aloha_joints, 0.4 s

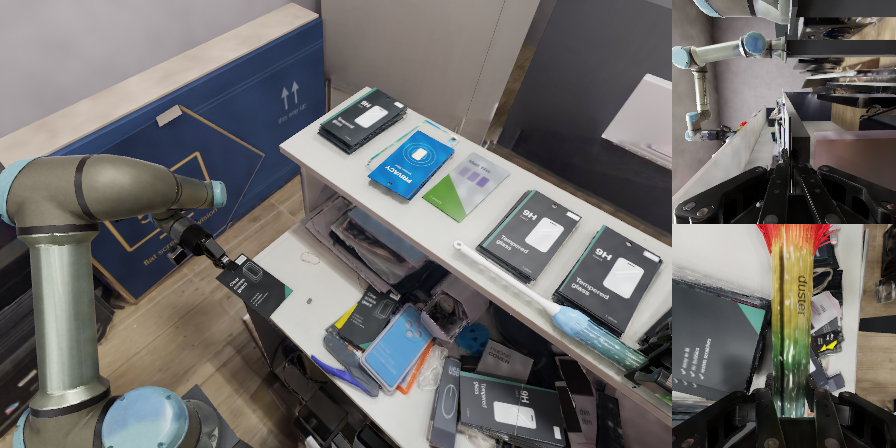R joints 86 -80 76 -86 -90 -95, 571 -204 344, 0 0 -100, -100 -3 0, 36. L joints 139 -37 88 -51 -138 91, 317 560 13, 12 -99 0, 0 0 -100, 3. Camera 151 -1 913, 42 41 -81, 70 -71 0
[2.420, -0.644, 1.540, -0.890, -2.417, 1.590, 0.03, 1.503, -1.403, 1.323, -1.502, -1.571, -1.656, 0.41]

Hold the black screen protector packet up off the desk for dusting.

[2.420, -0.671, 1.544, -0.869, -2.417, 1.590, 0.00, 1.503, -1.397, 1.253, -1.437, -1.571, -1.656, 0.00]
